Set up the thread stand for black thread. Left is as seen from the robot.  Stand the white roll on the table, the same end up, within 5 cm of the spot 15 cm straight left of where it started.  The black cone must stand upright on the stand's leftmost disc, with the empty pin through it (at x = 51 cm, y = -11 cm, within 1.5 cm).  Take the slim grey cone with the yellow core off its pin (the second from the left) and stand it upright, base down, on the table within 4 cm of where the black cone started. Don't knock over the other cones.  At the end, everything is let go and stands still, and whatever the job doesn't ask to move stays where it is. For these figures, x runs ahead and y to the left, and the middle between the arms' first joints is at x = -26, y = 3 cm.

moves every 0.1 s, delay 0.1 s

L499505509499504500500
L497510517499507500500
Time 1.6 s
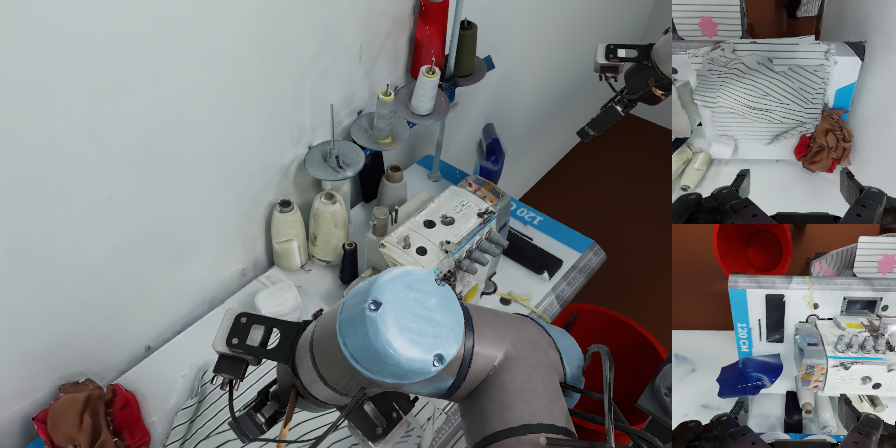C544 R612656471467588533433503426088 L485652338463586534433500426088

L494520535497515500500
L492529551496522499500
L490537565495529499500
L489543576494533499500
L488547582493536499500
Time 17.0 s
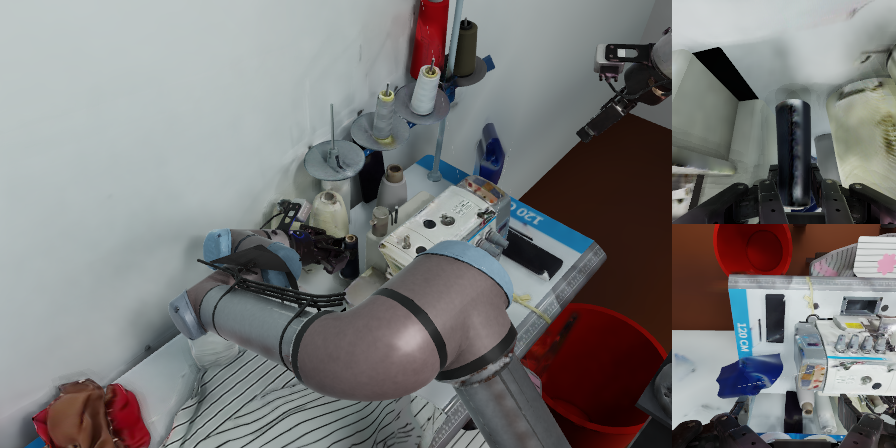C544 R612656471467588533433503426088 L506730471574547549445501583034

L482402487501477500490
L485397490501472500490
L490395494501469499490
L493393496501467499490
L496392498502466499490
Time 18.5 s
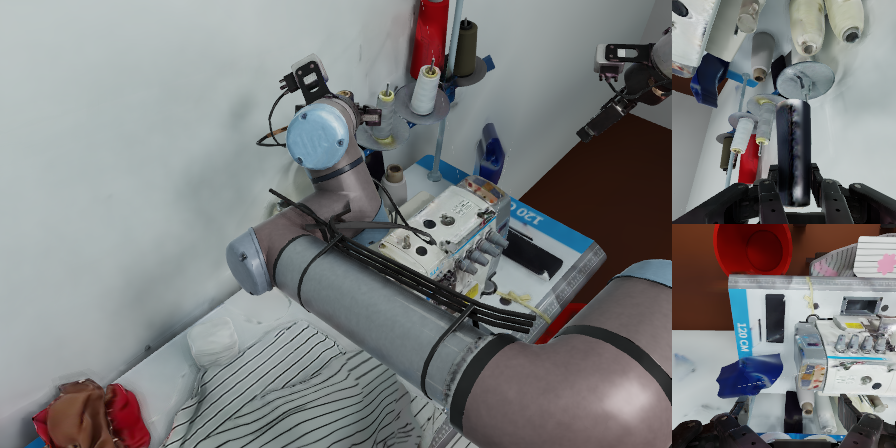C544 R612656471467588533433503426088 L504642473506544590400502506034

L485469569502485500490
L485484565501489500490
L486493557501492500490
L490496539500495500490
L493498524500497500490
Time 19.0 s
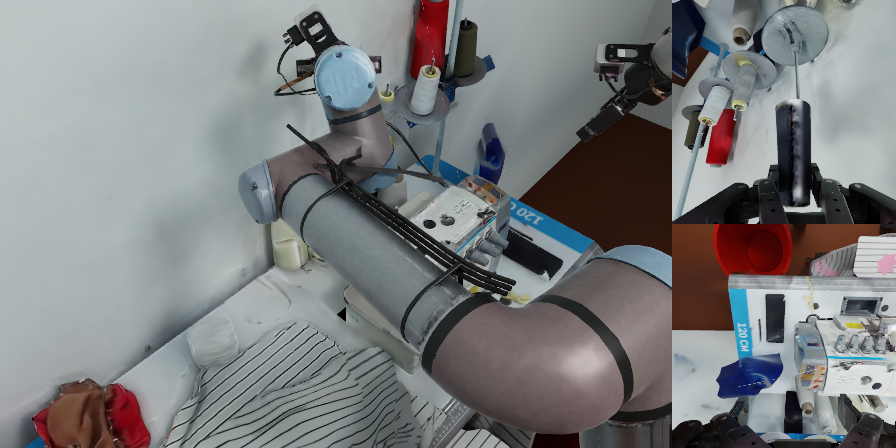C544 R612656471467588533433503426088 L499635491495543590400502493034

L496498513
L498498506
L498497502
L499497501
L499497500
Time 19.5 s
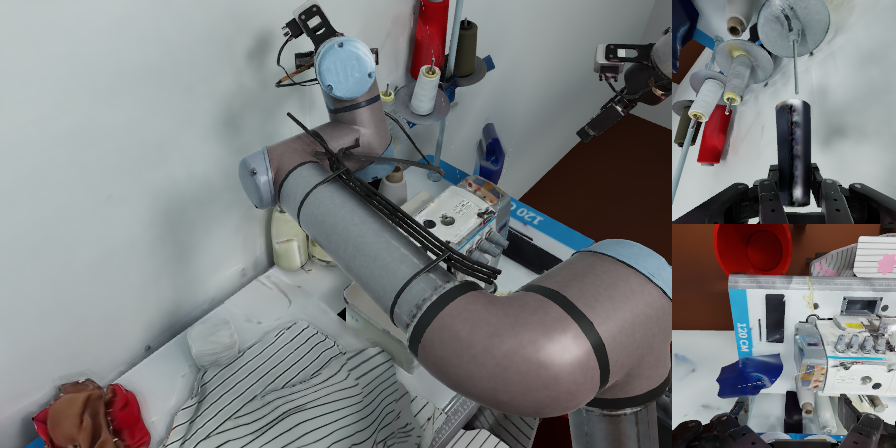C544 R612656471467588533433503426088 L499635494494543590400502492034

L499498499
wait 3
L499507499
L499515500
L499524500501500501490
L499530501
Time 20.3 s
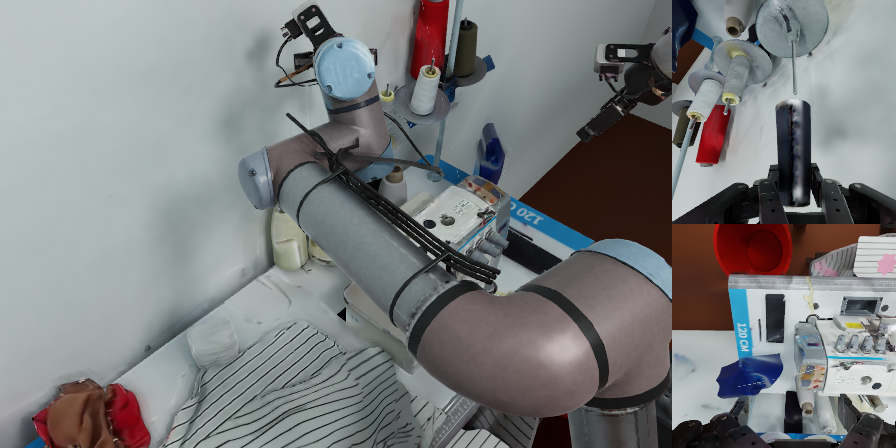C544 R612656471467588533433503426088 L498636494493543590400502492034

L499535501
L499539502
L500540502
L500541502
L501541502
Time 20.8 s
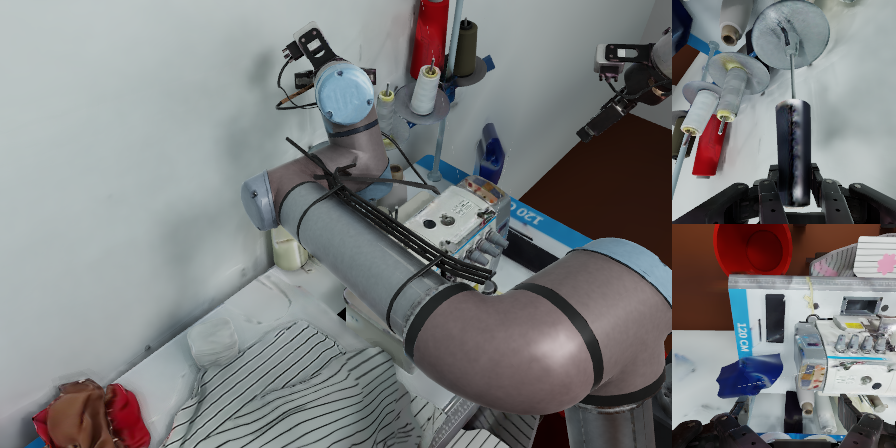C544 R612656471467588533433503426088 L498646494493542590400501492034

L501541502
L502541503
L502541503
L502541503
L502541502
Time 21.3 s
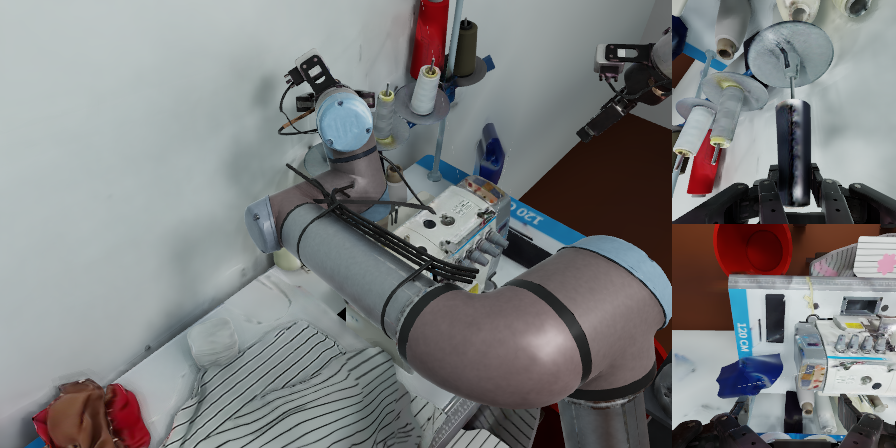C544 R612656471467588533433503426088 L498657495493542590400501492034

L501541502
L501541502
L501539502
L502537502
L502532502
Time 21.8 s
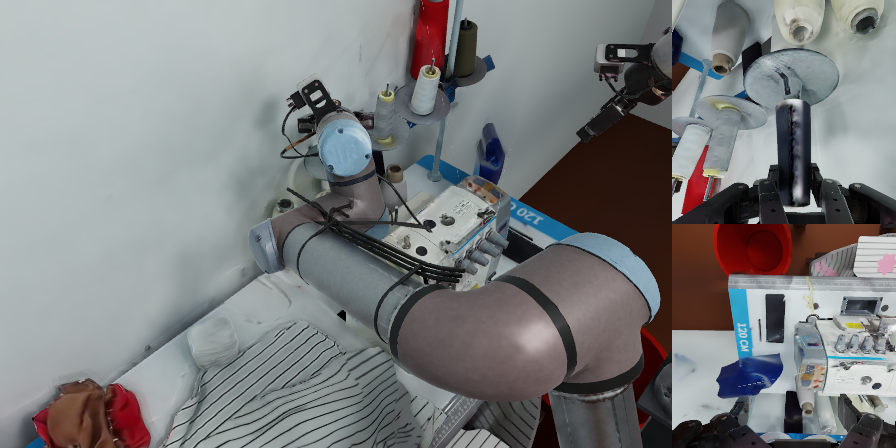C544 R612656471467588533433503426088 L498669495493542590400501492034

L502528502
L501521502500500499533
L501514501500500499533
L501509501500500499533
L501506501500500500533
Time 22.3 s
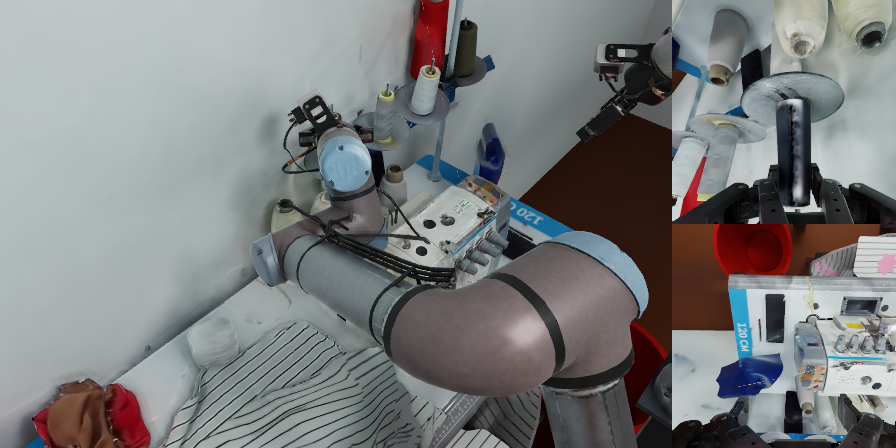C544 R612656471467588533433503426088 L498675496493542590400501491038

L501504500500500500528
L501503500500500500513
L501503500
L501502500
hold
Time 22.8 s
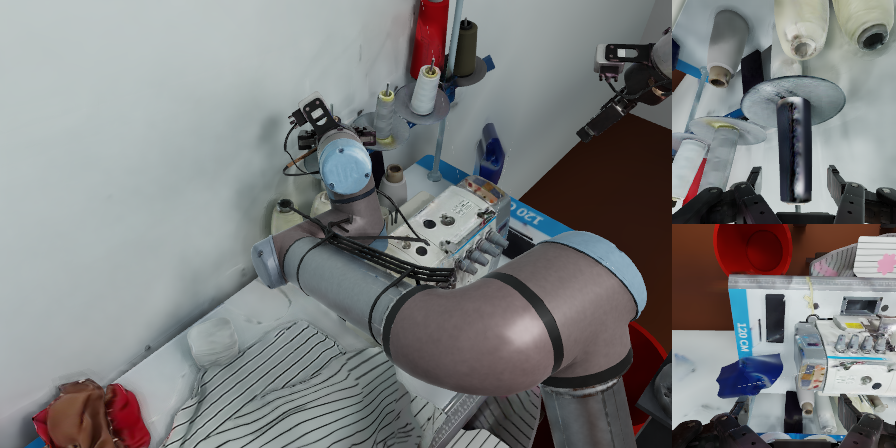C544 R612656471467588533433503426088 L498676496493542590400501492067

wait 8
L500495492
L501491484
L502484467
L504477454
L510475455500498500500
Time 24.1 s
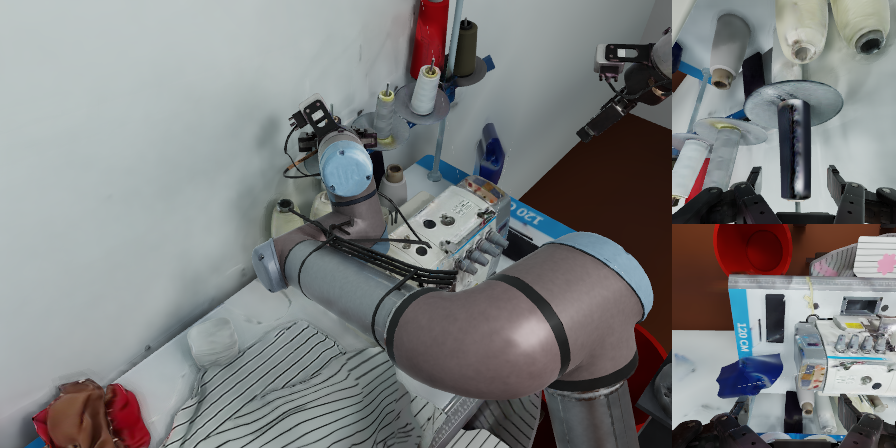C544 R612656471467588533433503426088 L499674491493542590400502491067

L517475460499497500500
L530480483498493500500
L541485503497489500500
L555489524497485500500
L565492538496482500500
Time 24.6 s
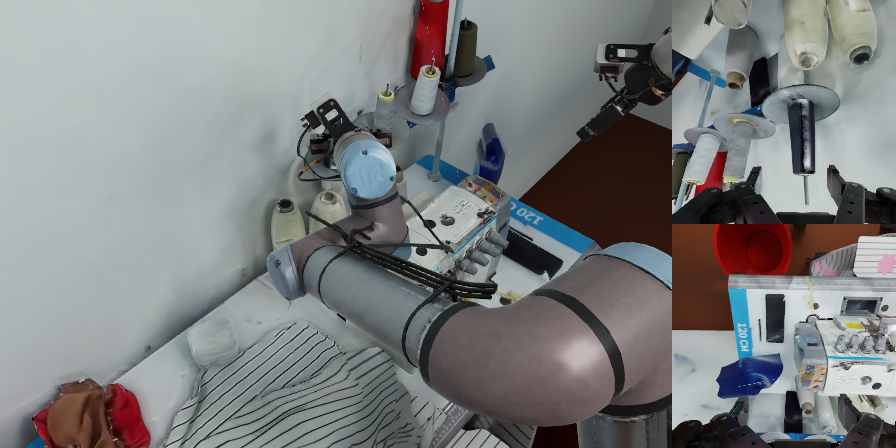C544 R612656471467588533433503426088 L505669484488544589401501486067

L567491544497481500500
L568495547497482500500
L558496540497485500500
L548497533498487500500
L532498522498491500500
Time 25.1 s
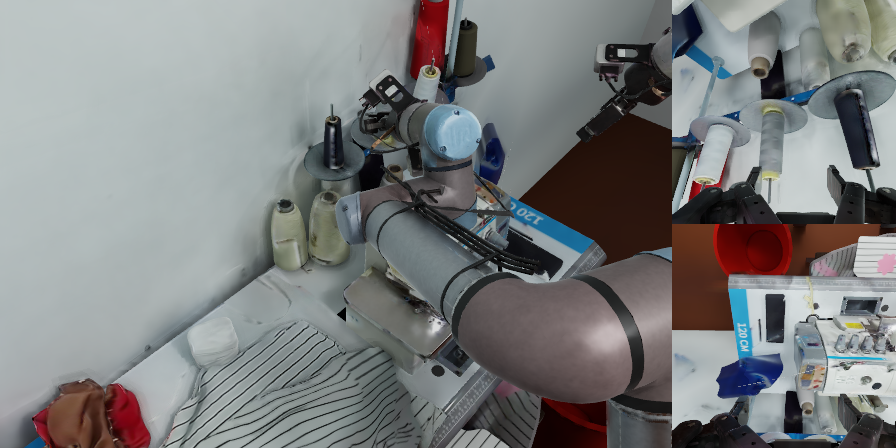C544 R612656471467588533433503426088 L526667498471547583406501467067

L520498513499495500500
L511499507
L505499504
L503500502
hold
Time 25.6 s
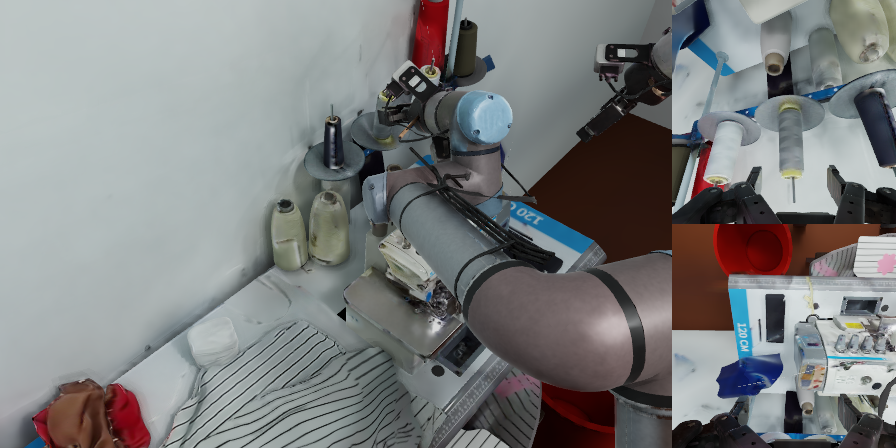C544 R612656471467588533433503426088 L530666501468548582407500463067

hold
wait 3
L496504507
L493508514
L489514524
L485518532
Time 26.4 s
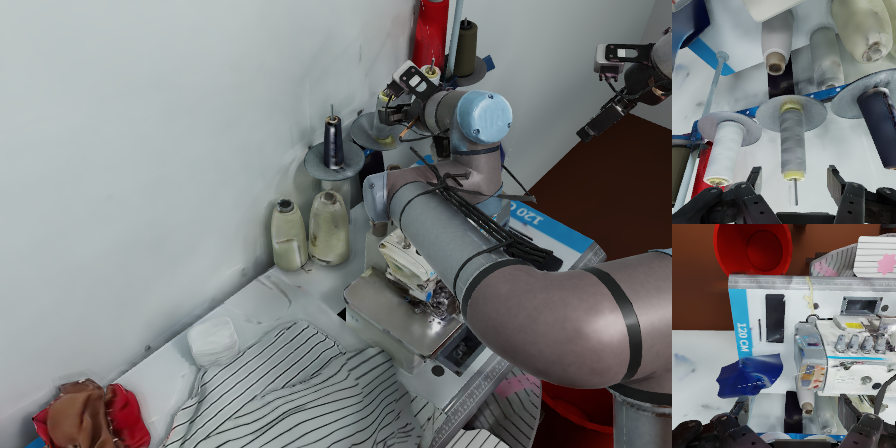C544 R612656471467588533433503426088 L530667503468548582407500463067

L484521535
L484522536
L486520533
L487518530
L491513522500500500460
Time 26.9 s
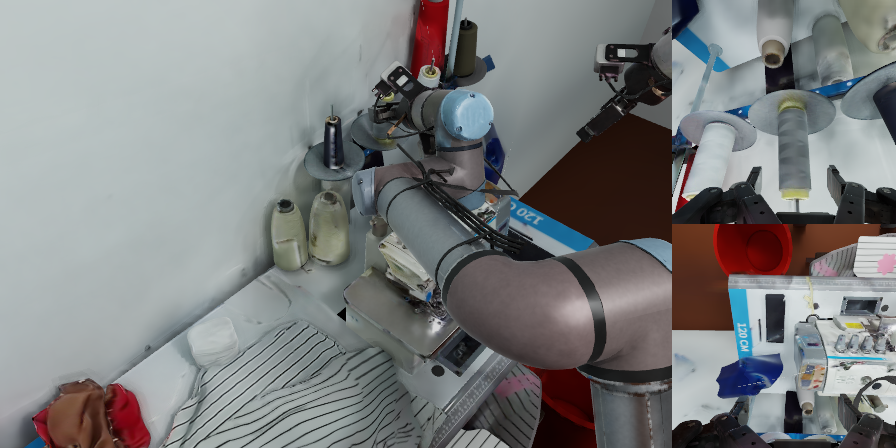C544 R612656471467588533433503426088 L525673513468548582407500463067

L494509514500500500460
L496505508500500500460
L498503504
L498501502500500500460
L499501501500500500460
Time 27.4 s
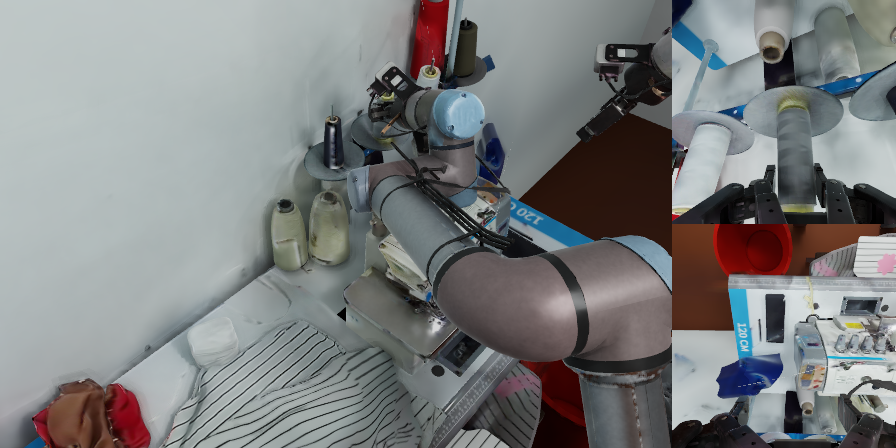C544 R612656471467588533433503426088 L524675517468548582407500463036

L499501500500500500465
L499501500500500500465
L499501500500500500465
L499501500
L500501499
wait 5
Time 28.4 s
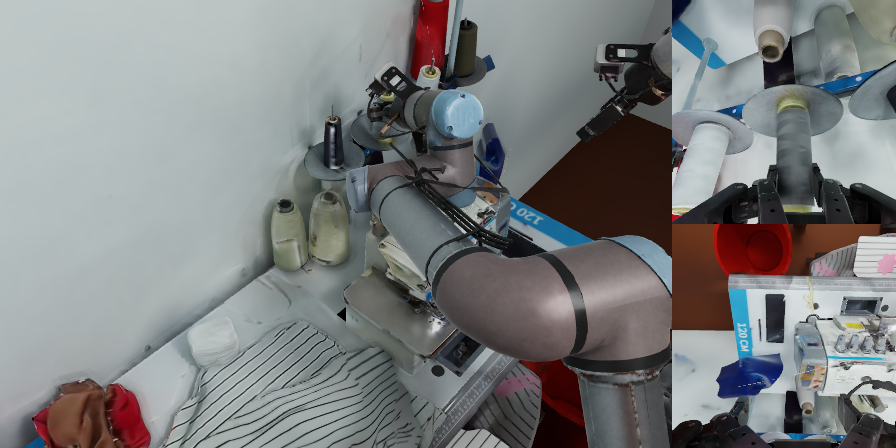C544 R612656471467588533433503426088 L524675517468547582407500463036

hold
L501492499
L501483498
L501471496
L502459495
L502441493
L503431491
L503422490
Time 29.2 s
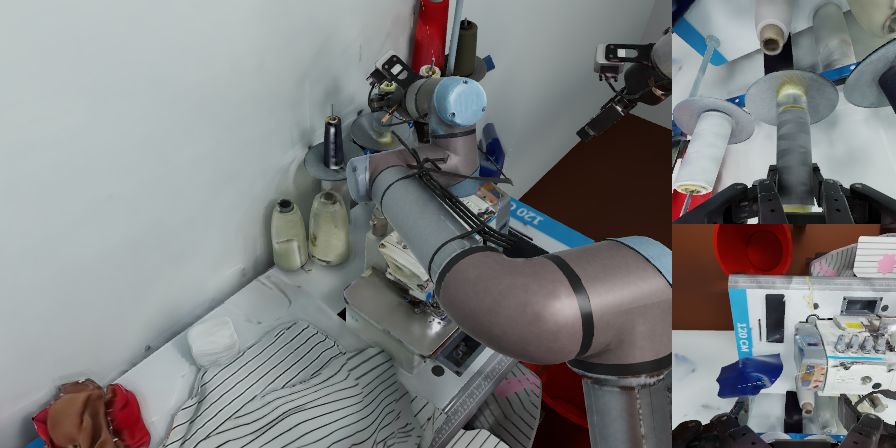C544 R612656471467588533433503426088 L524666516468548581407500463036

L504417490
L503415488
L503414487
L498428478500505500490
L494441470500510500490
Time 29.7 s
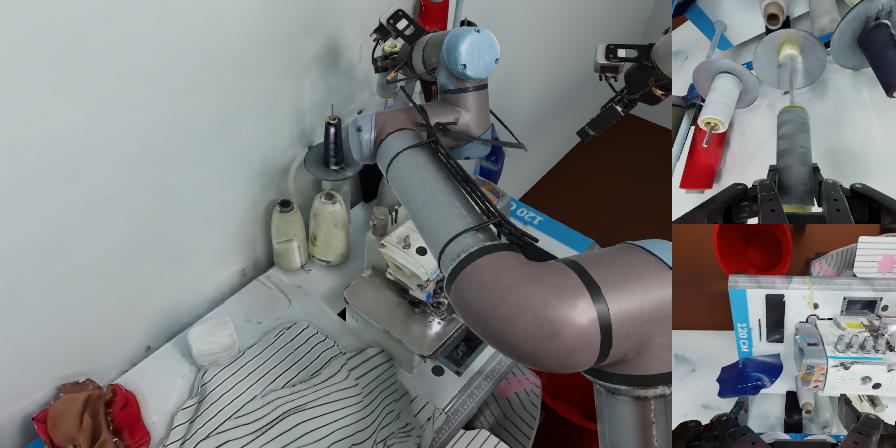C544 R612656471467588533433503426088 L525643513468548581407500463036

L484466452499520500490
L475486436499528500490
L469509425498536500490
L465522418498541500490
L466534421498545500490
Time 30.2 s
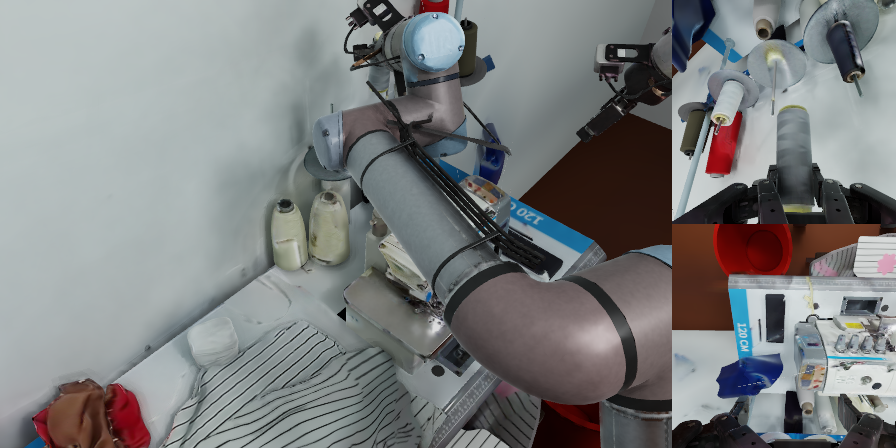C544 R612656471467588533433503426088 L517638497490551586401500489036

L468542426498547500490
L471550435498548500490
L472556442499548500490
L476563450499547500490
L478569457499546500490
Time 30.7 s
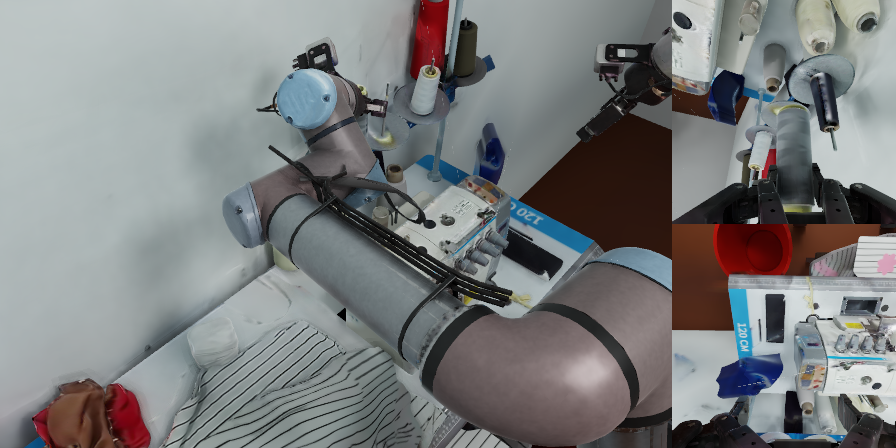C544 R612656471467588533433503426088 L509652478528555579406500533036

L483580467500541500490
L487586475500536500490
L493594483500533500490
L497599489500530501490
L500602493500529501490
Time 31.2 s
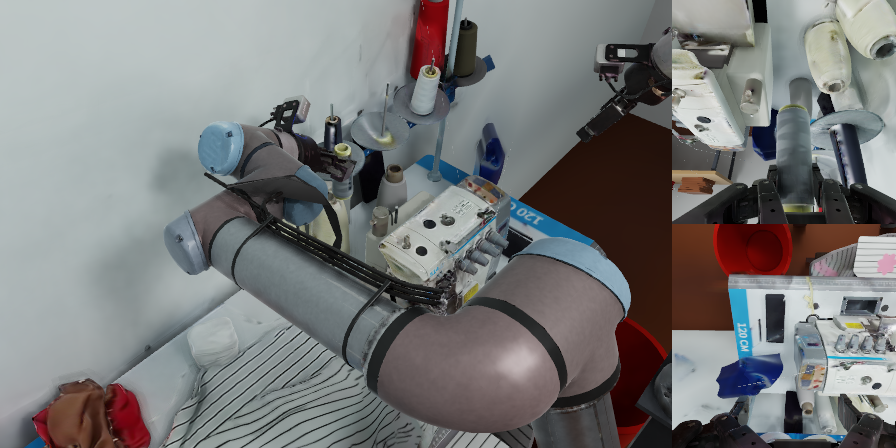C544 R612656471467588533433503426088 L504681469559556558430500571036

L501604495500528501490
L502604497499525501490
L503605498499522501490
L502600499500516501490
L502596500500510501490
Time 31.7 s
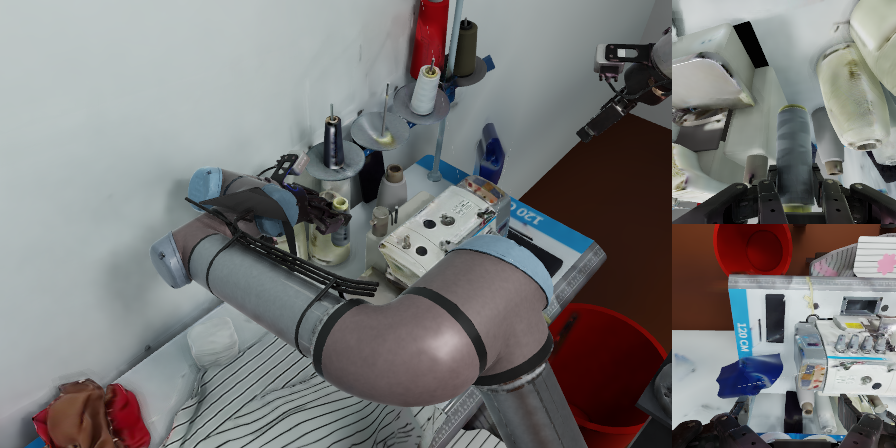C544 R612656471467588533433503426088 L504709468571557542449500586035

L502580500500506500490
L502566500
L502545500
L502527500
L501514500
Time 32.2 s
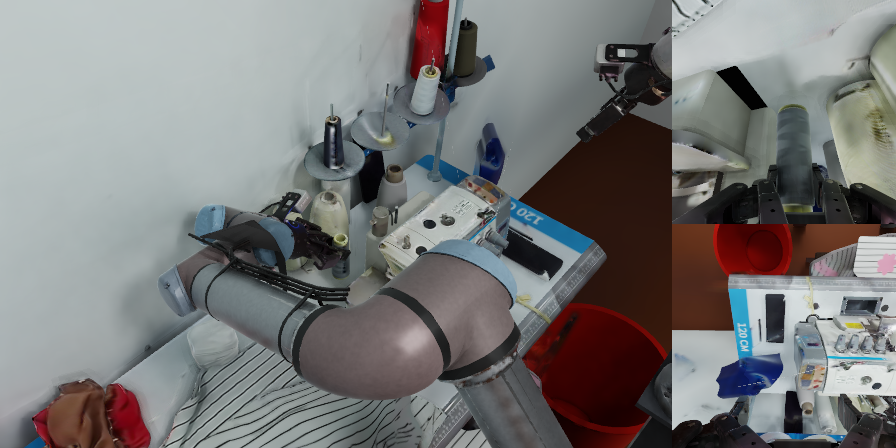C544 R612656471467588533433503426088 L504732468573557537455500589035

L501507500
L501503500
hold
hold
hold
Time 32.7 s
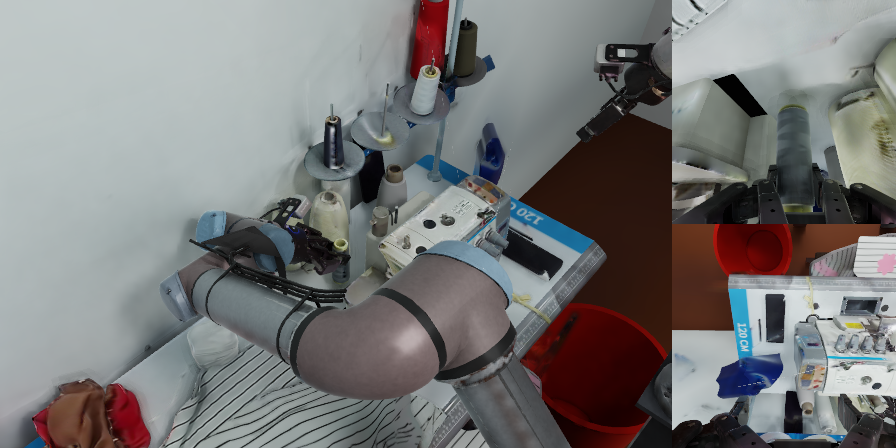C544 R612656471467588533433503426088 L504735468574557537455500589036

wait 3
L500506500
L500513500
L500517500
L500519500
L500515500500499500531
L500510500500499500531
L500506500500499500531
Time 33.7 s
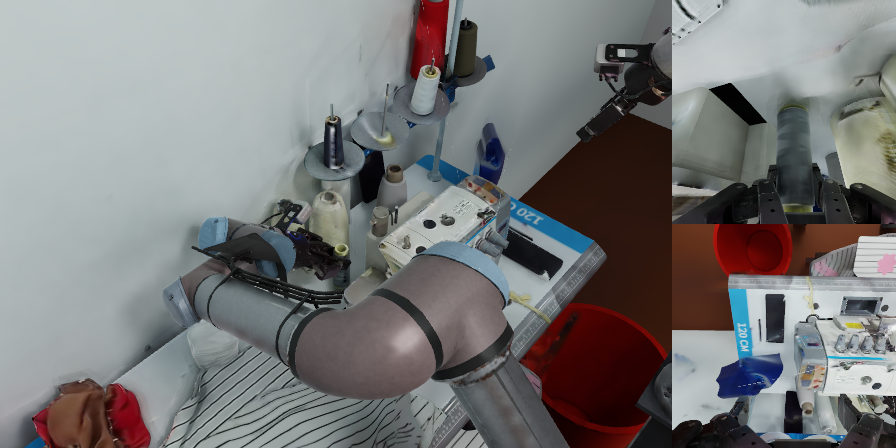C544 R612656471467588533433503426088 L504739468573557537455500589036

L500503500500500500531
L500502500500500500526
L500501500500500500511
hold
hold
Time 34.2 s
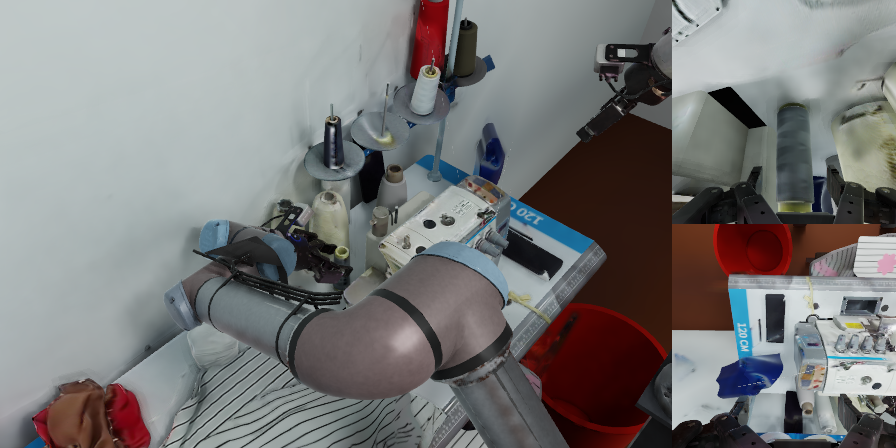C544 R612656471467588533433503426088 L504740467573557537455500589066

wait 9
L492494496
L484488493
L470474483
L457460476
L455448467
L457440460
L466444462
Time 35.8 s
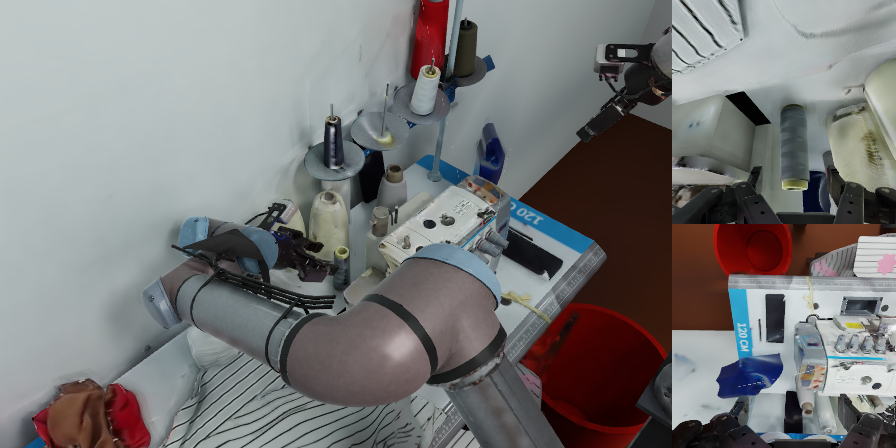C544 R612656471467588533433503426088 L494731461573557537455501589066

L474451466
L483466476
L490478485
L494487492
L497493496
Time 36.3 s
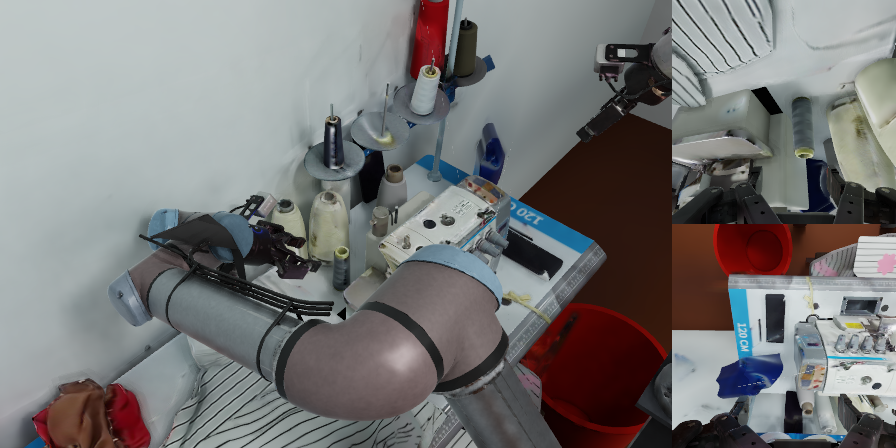C544 R612656471467588533433503426088 L489720453573557537455501589066

L498496498
hold
hold
L501501502
L501502502
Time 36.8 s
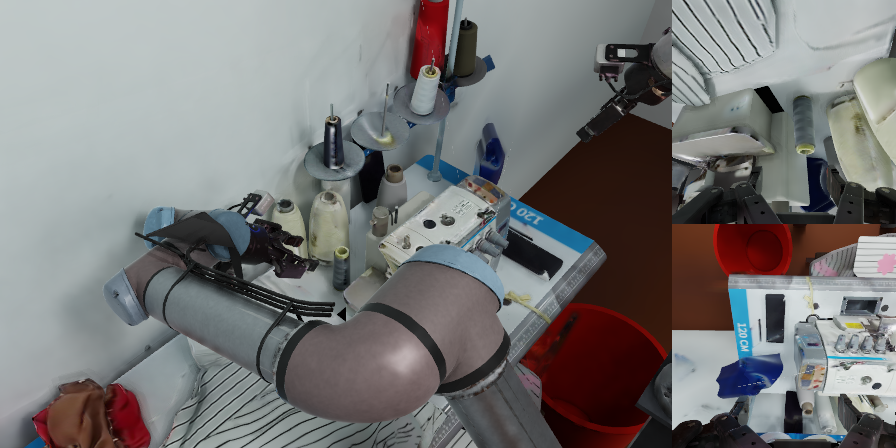C544 R612656471467588533433503426088 L488718452573557537455500589066

L501502502
L501502502
L501502501
hold
hold
hold
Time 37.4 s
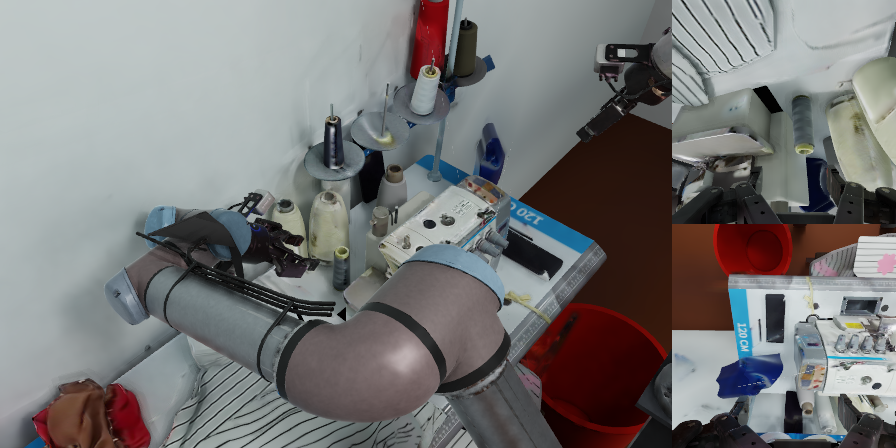C544 R612656471467588533433503426088 L488718452573557537455500589066

hold
hold
hold
hold
hold
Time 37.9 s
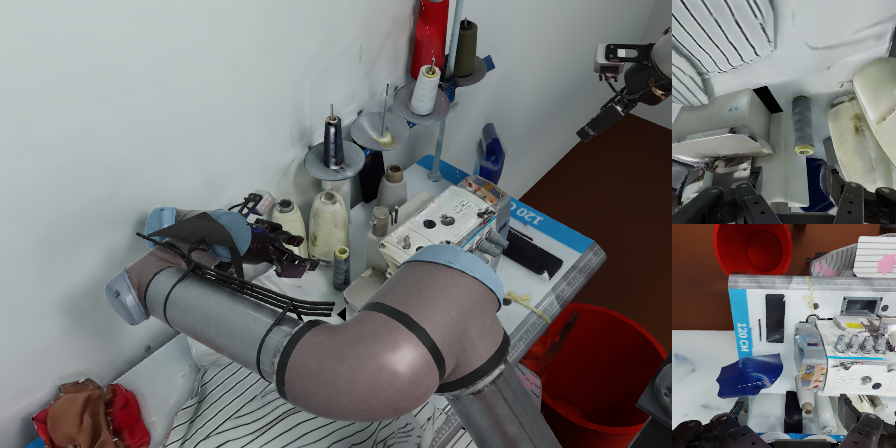C544 R612656471467588533433503426088 L488719452573557537455500589066

hold
hold
hold
hold
hold
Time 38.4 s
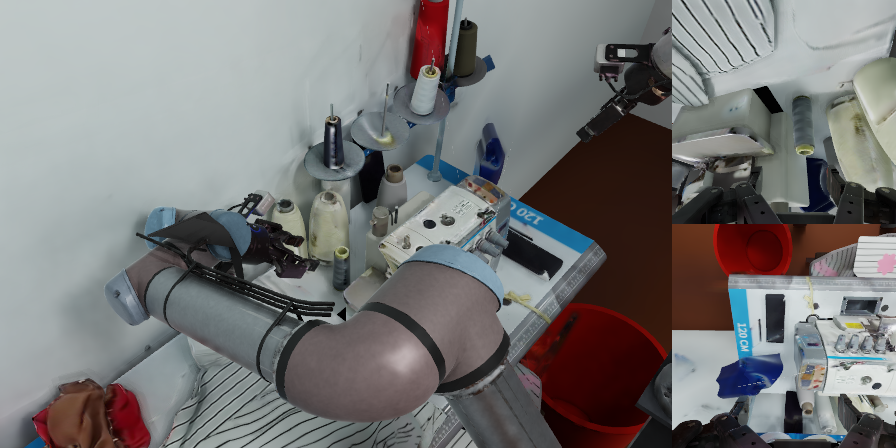C544 R612656471467588533433503426088 L488719452573557537455500589066

hold
hold
hold
hold
hold
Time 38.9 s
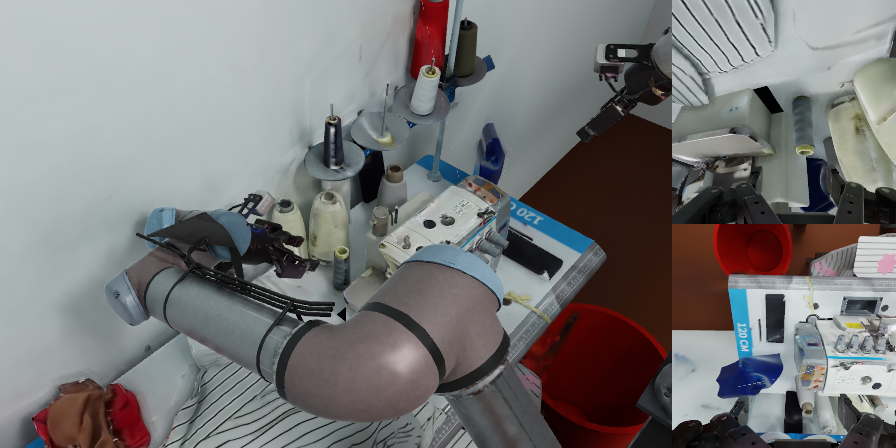C544 R612656471467588533433503426088 L488719452573557537455500589066

done
